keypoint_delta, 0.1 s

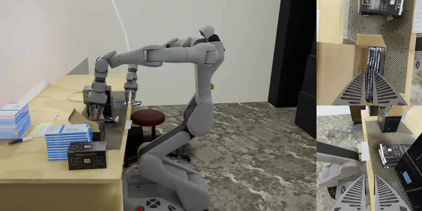R -207 739 2066, -6 77 -64, -100 0 8, 24. L -367 682 1646, -19 98 5, 98 18 12, 17. Base. Camera 823, 0 34 94, 100 0 0

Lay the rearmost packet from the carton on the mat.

R500500500505500500496500500 L491501498496499495505501497 B500500500
